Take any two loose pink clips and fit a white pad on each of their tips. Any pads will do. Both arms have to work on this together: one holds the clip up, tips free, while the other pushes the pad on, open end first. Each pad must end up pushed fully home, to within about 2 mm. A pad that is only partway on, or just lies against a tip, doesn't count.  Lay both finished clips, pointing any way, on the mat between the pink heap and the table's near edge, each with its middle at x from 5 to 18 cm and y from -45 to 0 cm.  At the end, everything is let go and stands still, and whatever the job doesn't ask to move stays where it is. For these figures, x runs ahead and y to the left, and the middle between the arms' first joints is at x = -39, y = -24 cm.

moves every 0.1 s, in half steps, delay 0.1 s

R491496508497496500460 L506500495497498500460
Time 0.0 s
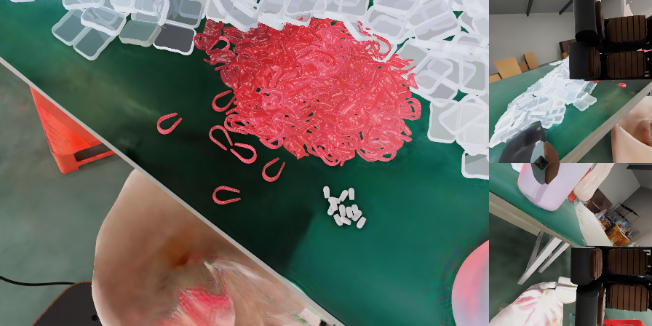C571 R555657201552561560423503564145e502655146 L404659350559537572578501437147e339644318

R481488515497494500460 L514498489494496499460
R478486518496492501478 L517498486494496499460
R478486518496492501485e464496491 L516498485496498498460e474496493
R480486516497492500500e456496490 L516498485495498497461e468494495
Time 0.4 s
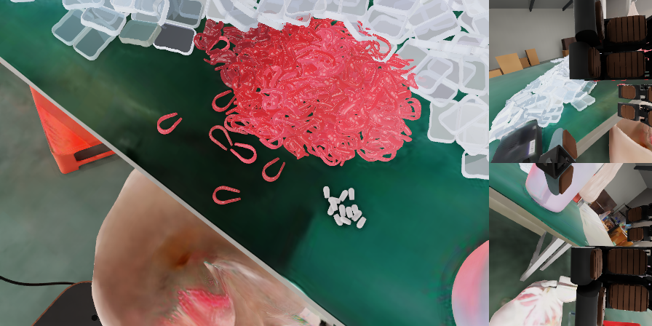C571 R552656204549564559420505560089e501654146 L407659349556539573580498440069e340645317

R477490513496494501500 L513500484493498501473
R477486516497494500500 L516498485493496501500
R478484518497492500500 L517498486494496499500
R486490511e477496493 L511498491e489500496
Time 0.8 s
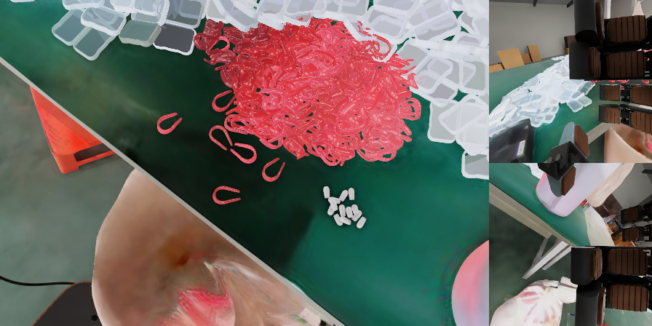C571 R547654207545567559417507556084e495654144 L410659346553543573582496442032e338645315

R486486509498496501500e474496493 L510494490496498498500e487498497
R484480508496494501500 L511494486494496499500
R485476513497492500500 L517494486496498498500
R485476513496492501500 L517492486493498498500
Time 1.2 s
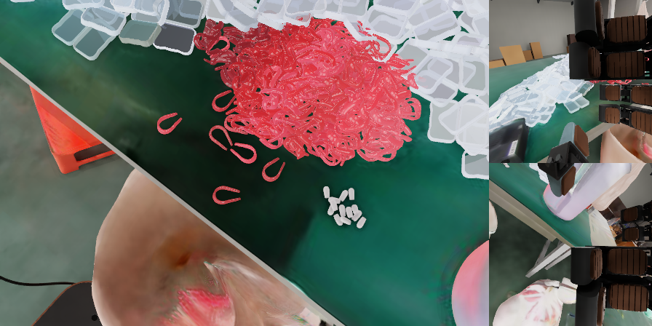C571 R544651210542570558415508552084e492653143 L412659344551546572583494445032e337646314

R483476514497492500500 L514492486493496498500
R482476512497492500500 L516492485496496498500
R483476511497494500500 L514492486494496499500
R485476513497494500500 L515492487493496498500
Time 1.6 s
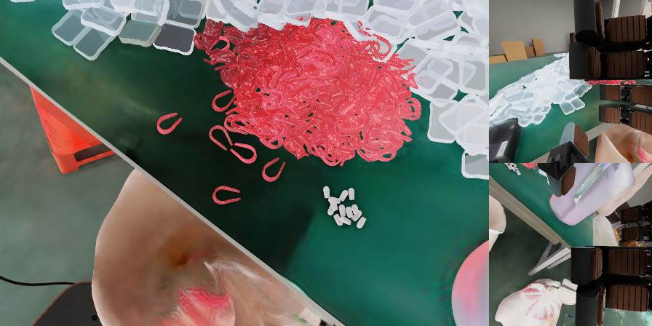C571 R541647213538573557412510546084e491653143 L416657341549549572585491448032e339647312

R489484509 L511494491
R491480505498494501500 L510492490497500500500
R491472505496492501500 L513490487494498499500
R491470505497494500500 L514488489493496498500
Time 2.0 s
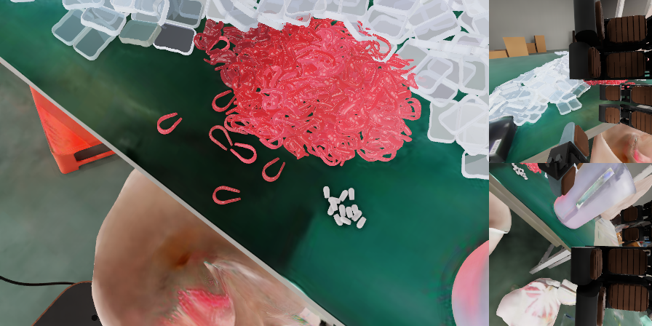C571 R538643215535575556410511542084e490653142 L418656339547552571586489451032e340648310

R491472508497494500500 L514488489494496499500
R492472506498492501500 L513488487496498498500
R493474504498494501500e491496492 L511488488496498498500
R493478504500496500500 L511490491496498498500
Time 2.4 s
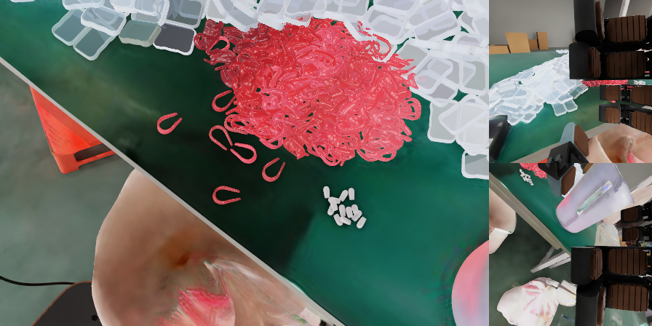C571 R537638216532577555408512537084e490652141 L421654337545555570588487454032e342649309

R493480504498496501500 L511492491496498498500
R494480502497496500500 L508492491
R496482501500496500500 L506492492497498500500
R497484503500496500500 L506492495
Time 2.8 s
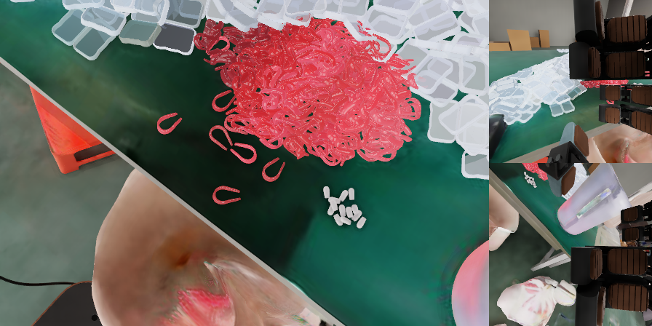C571 R536635217530579553407513533084e489652140 L422653335544557569589485456032e344650308

R498466501490486500500 L505478496489492499500
R499446498480474504500 L502462496477484498500
R499462496490484503500 L500476497487492497500
R499488498 L500492500
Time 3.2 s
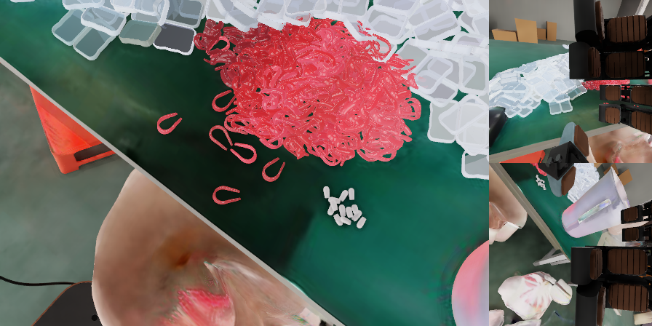C571 R535628217523585548403515521084e489651136 L423648335539564566592481465032e345651307

hold
R500496497
R500496497
R499496498
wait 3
R501504507500498500500e503502503
R499518527494492502500e509504511
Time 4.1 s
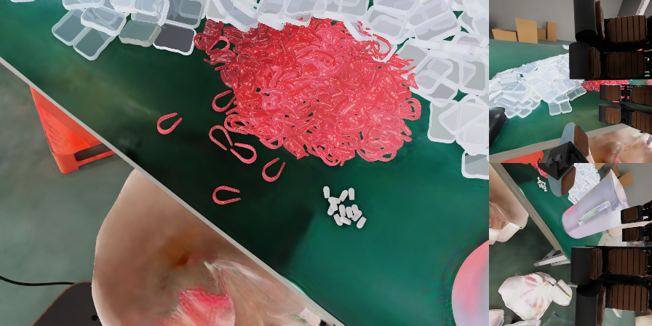C571 R535627217522585548403514520084e489651136 L423648335539564566591480465032e345651307

R495534553484484503500e516508523
R492546576478478502500e524512532
R492560592474474503500e530514540
R490568601471470503500e535512546
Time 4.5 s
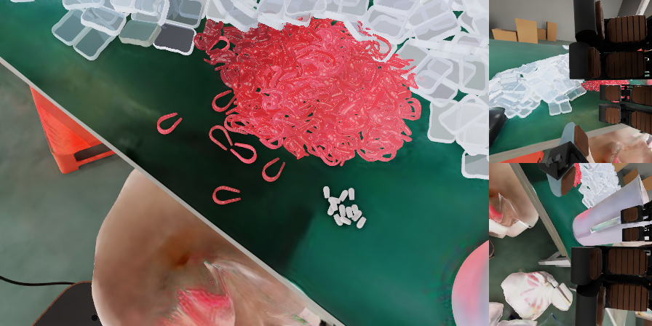C571 R534636230514591539401514504084e493653141 L423648335539564566591480465032e345651307

R488574605468466502500e540510550
R488576605467464504500e543508553
R488570600470466504500e543504556
R489566594473468504500e543502556
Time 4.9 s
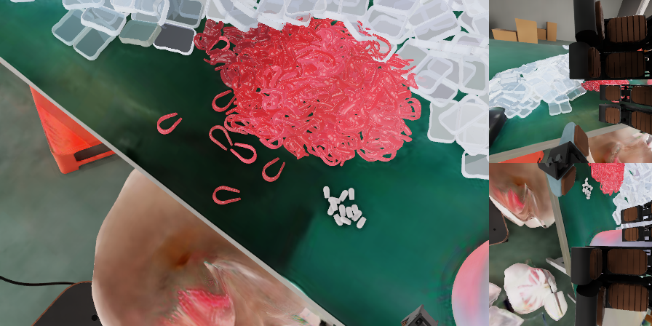C571 R531653253504598517403508476084e502655151 L423648335539564566591480465032e345651307

R491560584475468505500e542498551
R495550573480472504500e541494547
R497538562484476505500e534492542
R496528549488480504500e528492534
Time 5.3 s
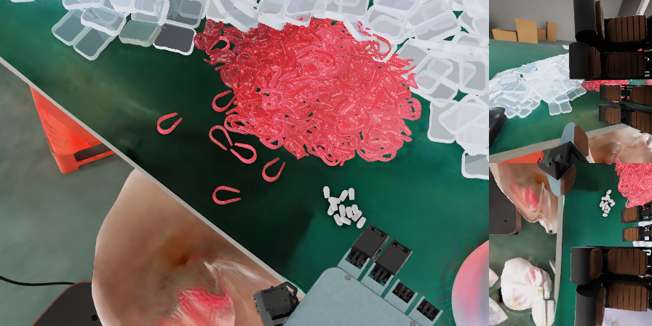C571 R529666270498600500411498454084e510654162 L423648335539564566591480465032e345651307

R498518535493486504500e520494525
R501510520496492501500e513496515
R501502507e505498506
hold
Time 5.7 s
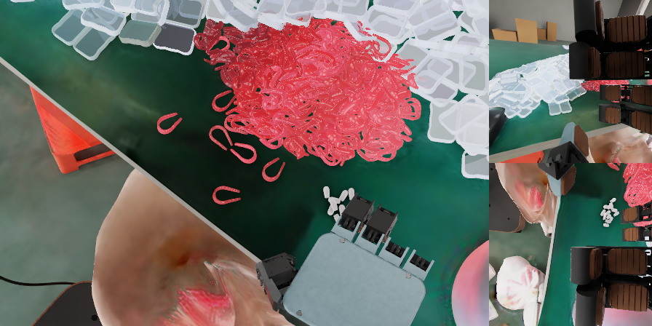C571 R528670277496600494416493446084e514653167 L423648335539564566591480465032e345651307

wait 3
R505506506e503500503
R516524520504502505500e510496510
R532542533506504508500e519494513
R542552533505504506500e524492517
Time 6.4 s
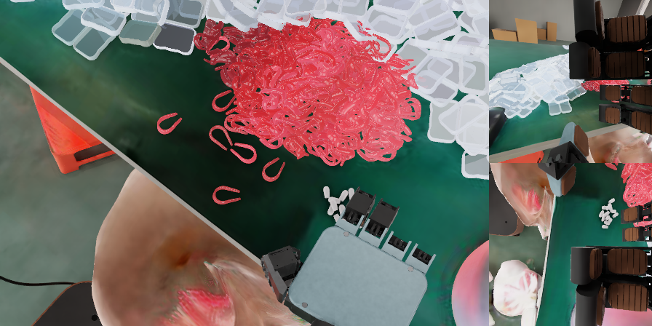C571 R530673280492600497416492446084e515653168 L423648335539564566591480465032e345651307

R540548527504502507500e523492515
R531534516e514494511
R515514506e505498506
hold
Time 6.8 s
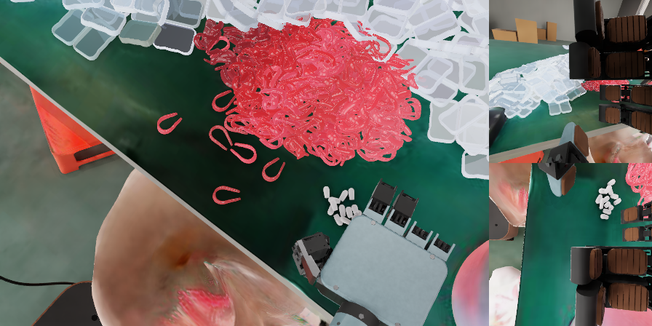C571 R537681285488599499416489447084e519652170 L423648335539564566591480464032e345651307

hold
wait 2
R499502498
R499504498
R500504500
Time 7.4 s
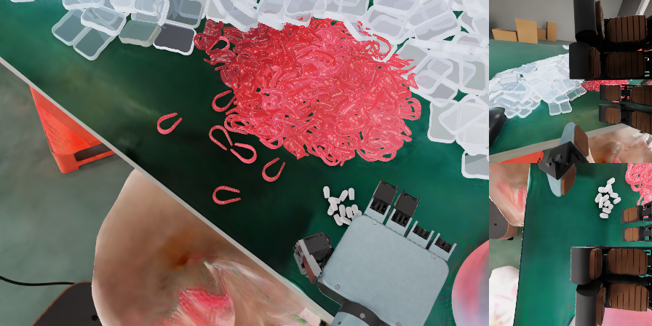C571 R537681285488599500416490447084e519652170 L423648335539564566591480464032e345651307

R500504500
R499504498
R499506498
R502506499
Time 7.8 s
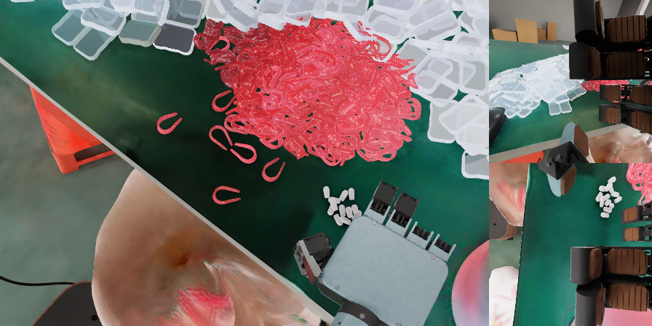C571 R537682285488599500416490447084e519652170 L423648335539564566591480464032e345651307

R502506499
R499506498501500502500
R499504498
R500504497
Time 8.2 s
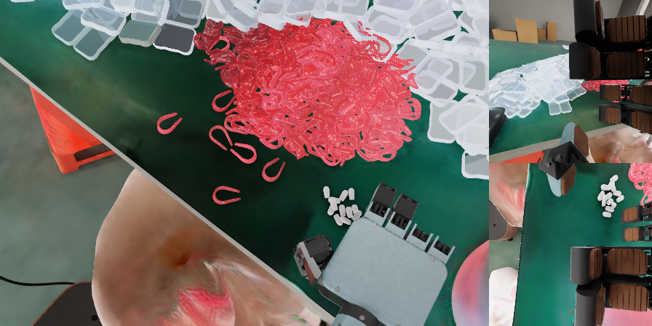C571 R537683285488599500416490447084e519652170 L423648335539564566591480464032e345651307

R499506498
R500506500
R500506500
R499504498
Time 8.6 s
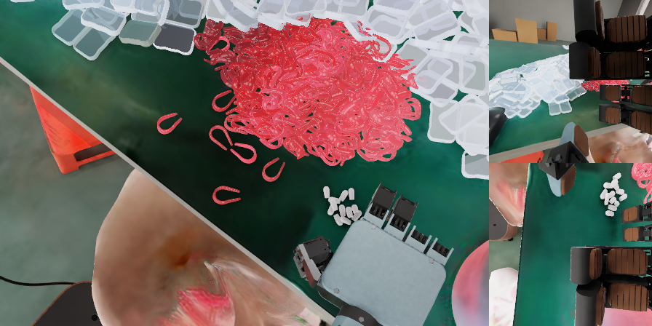C571 R537684285487599500416489447084e519652170 L423648335539564566591480464032e345651307

R499504498
R500506500
R500506500
R500506500
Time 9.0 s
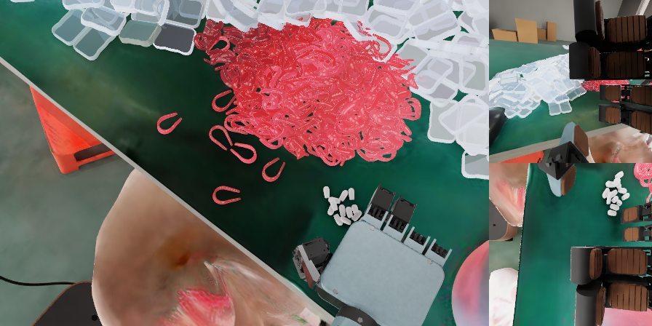C571 R537685285487599500416489447084e519652170 L423648335539564566591480464032e345651307

R500504500
R500504500
R500504500
R499504498
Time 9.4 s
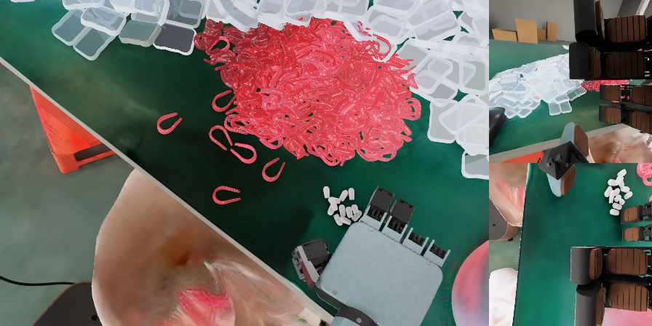C571 R537686285487599500416489447084e519652170 L423648335539564566591480464032e345651307

hold
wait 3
R494500489
R488500479
R491502486
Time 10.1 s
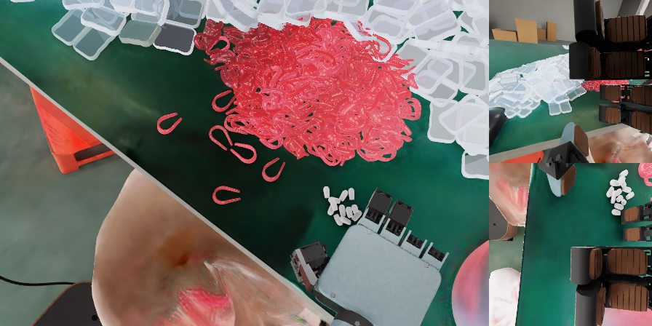C571 R536686283488599500416490447086e519652169 L423648335539564566591480464032e345651307

R490502488
R485502481
R491502486
R489500486
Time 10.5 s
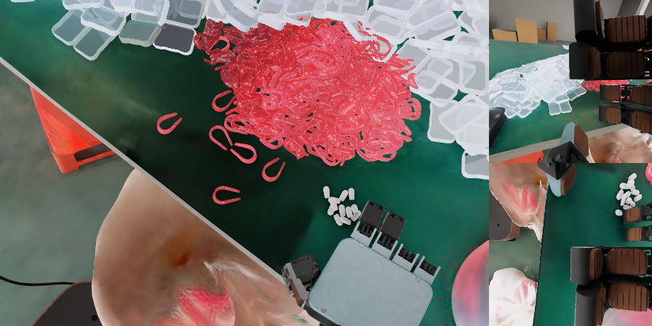C571 R533686280488599500416490447088e518653165 L423648335539564566591480464032e345651307

R484502480
R482502478
R489502486
R489502486
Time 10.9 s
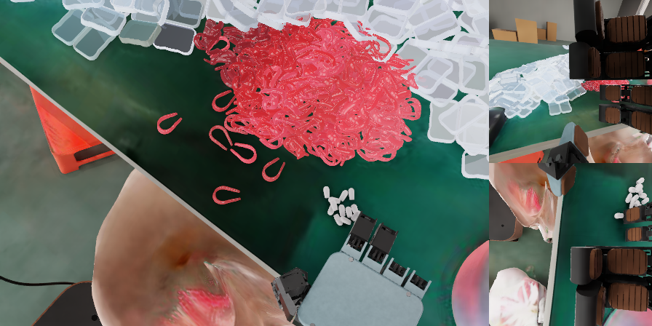C571 R531687277488599500416490447088e516654162 L423648335539564566591480464032e345651307

R485500481
R485500484
R486502486
R486502483
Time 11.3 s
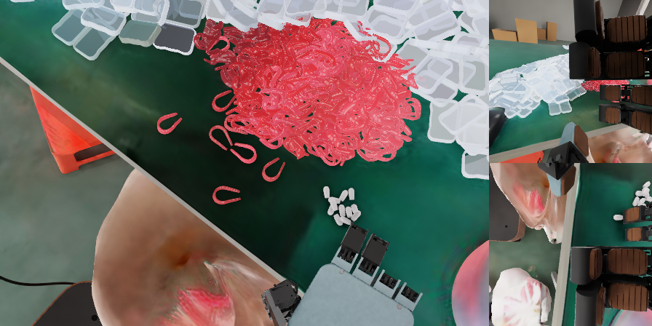C571 R528687273488599500416490447088e515654159 L423648335539564566591480464032e345651307

R488502482
R494502489
R494500492
R491500489
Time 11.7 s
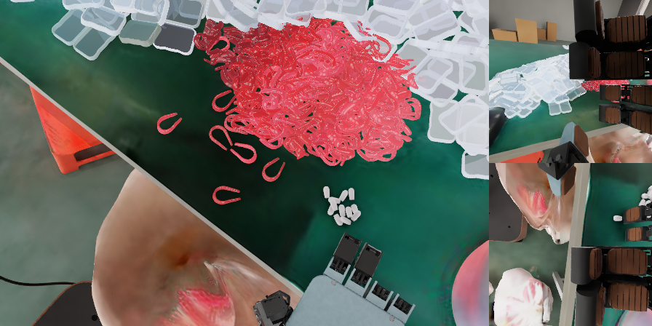C571 R526687271488599501416490447088e513654156 L423648335539564566591480464032e345651307

R490500488
R493500488
R495502491
R497502497
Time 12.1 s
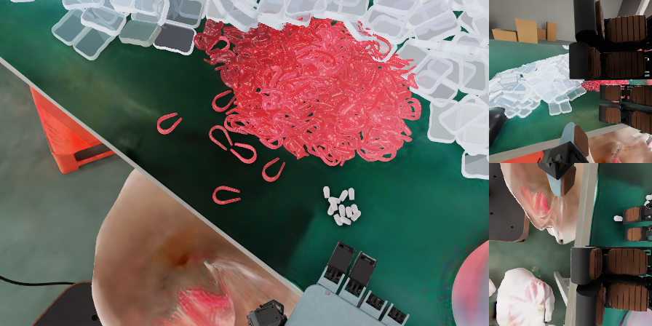C571 R524687268488599501416490447088e513655154 L423648335539564566591480464032e345651307

hold
R503498503
R505498506
R505498506
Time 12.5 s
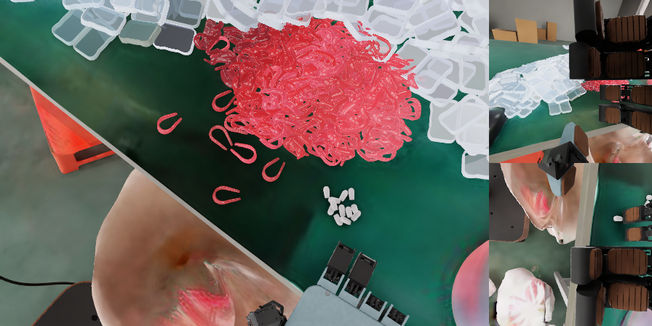C571 R524687268488599501416490447087e513655154 L423648335539564566591480464032e345651307

R503498503
R501496502
R503490503
R501482502
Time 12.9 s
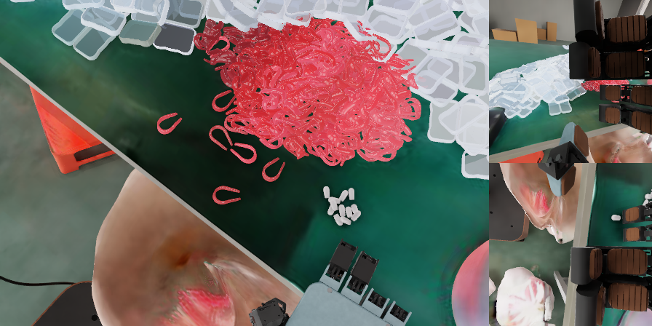C571 R525686269488599500416490447086e513655155 L423648335539564566591480464032e345651307

R500474500
R498484501
R498496501
hold
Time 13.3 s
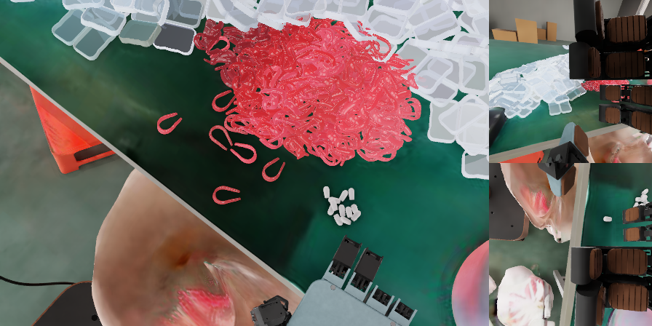C571 R525683269488599500416490447086e513655155 L423648335539564566591480464032e345651307

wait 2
R508502491501496502500e513498484
R523506471503488503500e536494455
R526506466501488502500e542492450
R515504480e521494475
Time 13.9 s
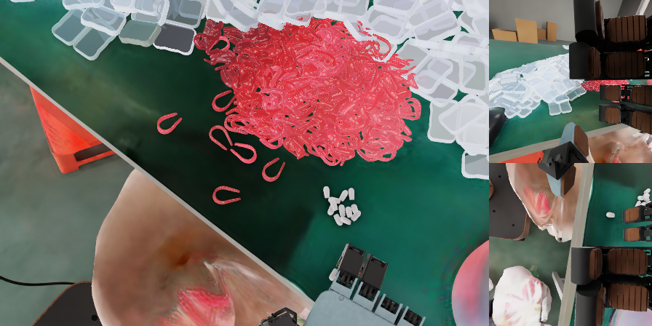C571 R528683266486599501419489443086e516654150 L423648335539564566591480464032e345651307

R503502495
hold
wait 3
R498502501
R497504500
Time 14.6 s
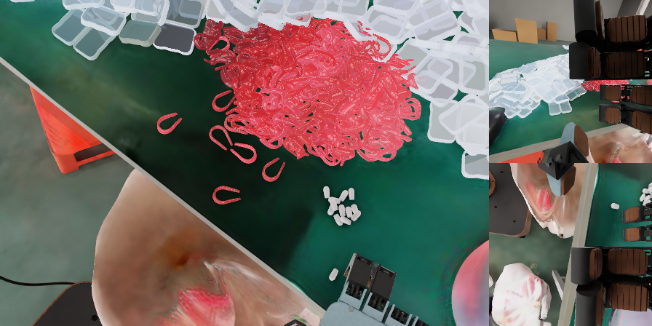C571 R529684264487599500419489442086e519653148 L423648335539564566591480464032e345651307

R497504500
R497506500
R497504500
R498504501
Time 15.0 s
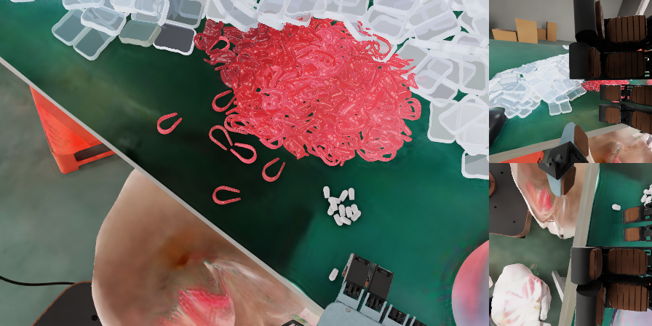C571 R528684264487599500419489442086e518653148 L423648335539564566591480464032e345651307

R498504501
R500504500
R500506500
R499506498
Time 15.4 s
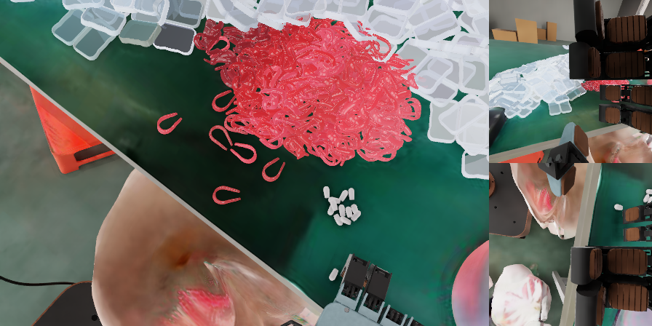C571 R528685264486599500419489442086e518653148 L423648335539564566591480464032e345651307

R499504498
R500504500
R498506501
R498504501
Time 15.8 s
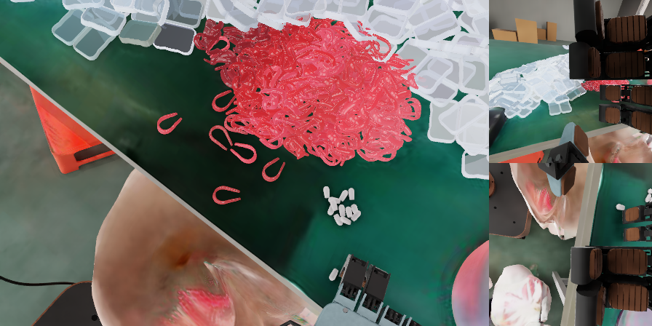C571 R528686264486599501419489442086e518654148 L423648335539564566591480464032e345651307

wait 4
R498500501
R497500503
R495500504
R495498504
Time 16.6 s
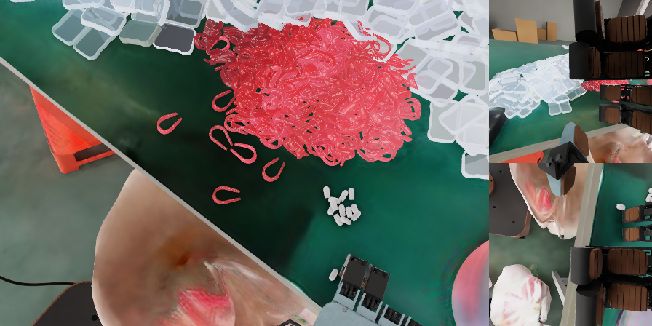C571 R528686264487599501419490442086e519653148 L423648335539564566591480464032e345651307

R500498503500492500500
R501496502501484502500
R506498501500482500500
R506500501499482498500
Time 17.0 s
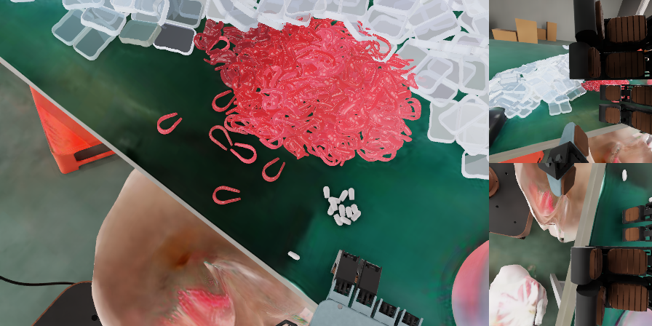C571 R527686265486599500424489436086e522653147 L423648335539564566591480464032e345651307

R506500501500482500500
R506500501502482499500
R507500499500484497500
R507500499499488498500
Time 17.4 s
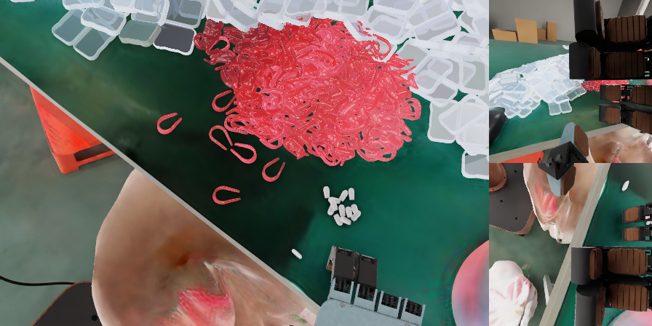C571 R527686265485599498434489426085e529650145 L423648335539564566591480464032e345651307

R506500501499490498500
R506502501499490498500
R506500501499494498500
R506500501500492497500
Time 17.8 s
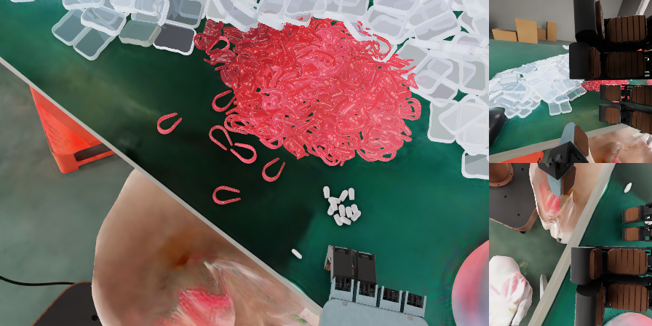C571 R528686265486599496440489421085e534648145 L423648335539564566591480464032e345651307

R501500502500488500500
R506502501500488497500
R504500502502488499500
R507502499499494496500
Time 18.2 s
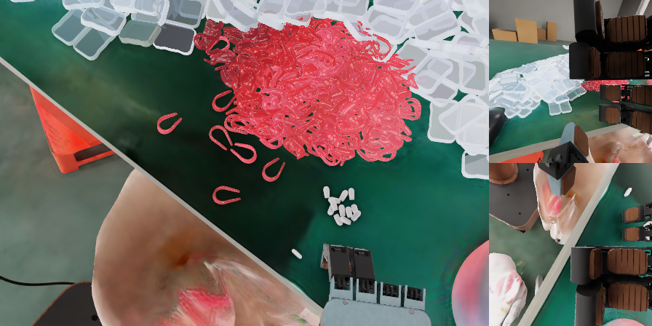C571 R528686266485599496447489416085e538646145 L423648335539564566591480464032e345651307

R504500499
hold
hold
hold
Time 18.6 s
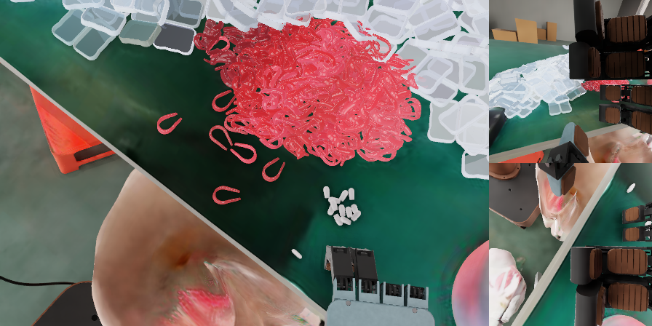C571 R529686265488599495447489416086e540645145 L423648335539564566591480464032e345651307

R503496500
R507490499
R503480500
R497474500
R494484499
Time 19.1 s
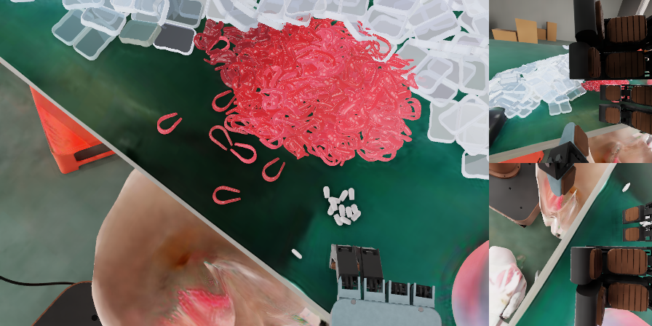C571 R530684265489599495447490416086e540645145 L423648335539564566591480464032e345651307

R497496500
hold
hold
hold
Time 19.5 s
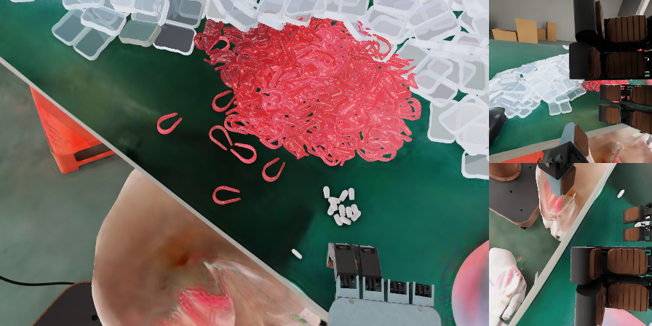C571 R529682265488599495448489415086e539646146 L423648335539564566591480464032e345651307

R490502516501502502500e493506513
R461502553503504500500e476518553
R422500592503504497500e455524596
R396496610501504494500e439520622
R383486606498502488500e429508628
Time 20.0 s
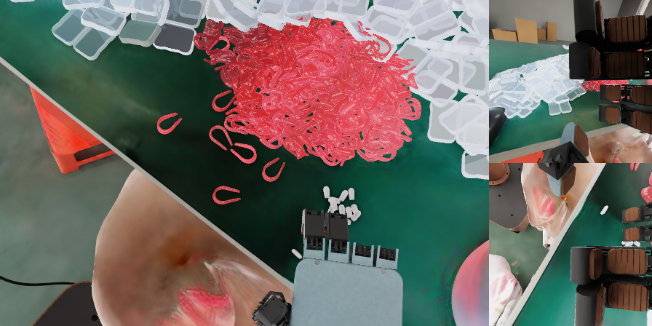C571 R519683279490599496445491417086e533648158 L423648335539564566591480464033e345651307

R394480582497500487500e437496606
R428484548496498493500e459492567
R467488519e482496525
R495496504
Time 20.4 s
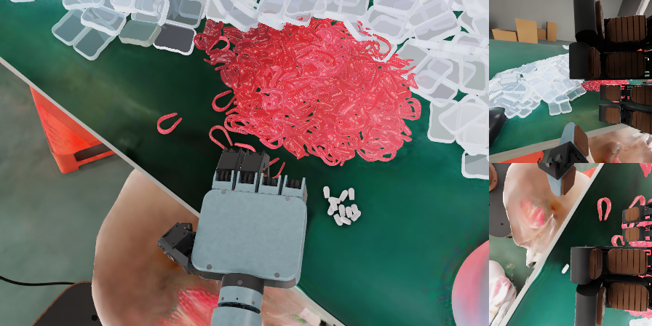C571 R500680293497600494444494417086e521649177 L423648335539564566591480464033e345651307

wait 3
R500502500
R500504500
R500506500
R500506500
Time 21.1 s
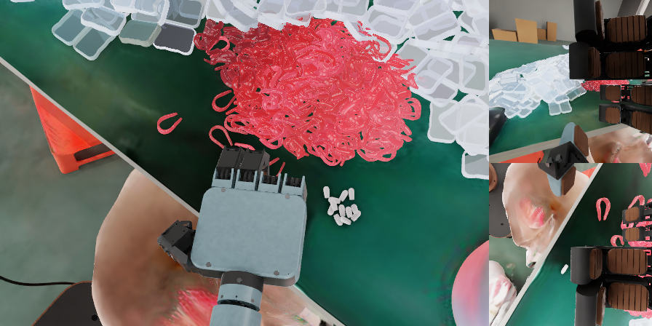C571 R500680294497600494444494417086e521648178 L423648335539564566591480464033e345651307

R502504499
R502504499
R500506500
R500506500
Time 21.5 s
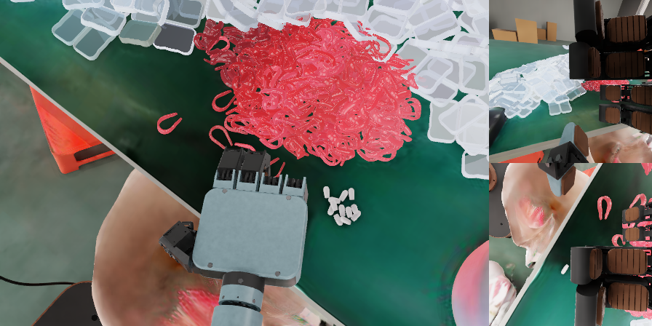C571 R501681293497600494444494417086e521648177 L423648335539564566591480464033e345651307

R500504500
R500504500
R502506499
R502506499
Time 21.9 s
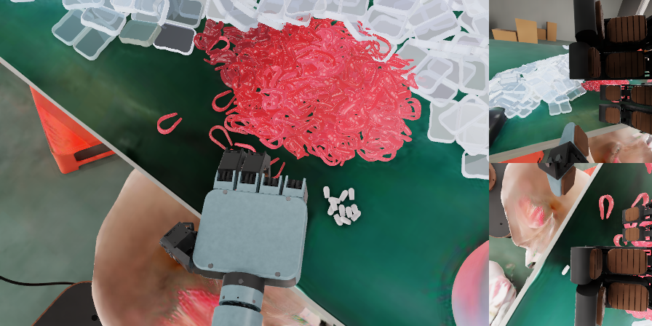C571 R501682294497600494444494417086e521648177 L423648335539564566591480464033e345651307

R500504500
R500504500
R500506500
R500506500
